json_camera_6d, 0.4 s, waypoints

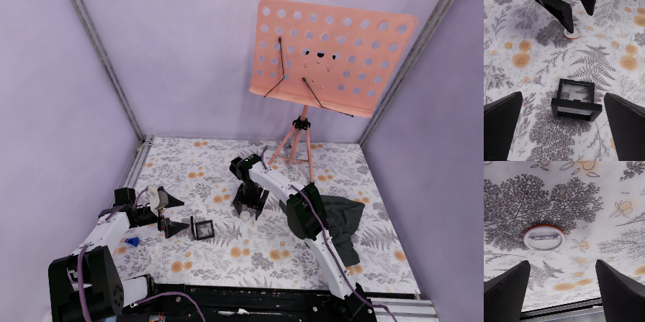R 28 211 913, 6 70 71, 93 21 -29, 69. L -206 185 797, 91 -13 40, 36 72 -60, 84. Camera 875, 1 -64 -77
{"right": {"position": [0.028, 0.211, 0.913], "rotation": [0.356, -0.682, 0.638, 0.932, 0.213, -0.292], "gripper": 0.069}, "left": {"position": [-0.206, 0.185, 0.797], "rotation": [0.212, -0.687, -0.695, 0.365, 0.715, -0.596], "gripper": 0.084}}

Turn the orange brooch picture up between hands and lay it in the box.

{"right": {"position": [0.014, 0.193, 0.916], "rotation": [0.365, -0.715, 0.596, 0.931, 0.281, -0.233], "gripper": 0.069}, "left": {"position": [-0.206, 0.184, 0.797], "rotation": [0.207, -0.693, -0.691, 0.367, 0.710, -0.601], "gripper": 0.084}}
